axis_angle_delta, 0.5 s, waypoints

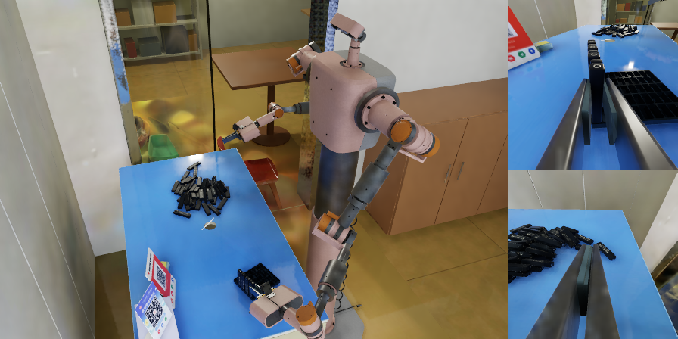R 376 -415 139, 94 1 -34, 1 -100 2, 0. L 522 404 58, 28 -91 -30, -96 -29 -1, 9. Camera 825 1243 1141, -28 -78 -56, -94 34 0

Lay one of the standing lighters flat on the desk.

right position: 0.0 0.0 0.0
left position: -0.6 -0.3 -0.1; rotation: -0.02 -0.04 1.00 0.5; gripper: 0.0
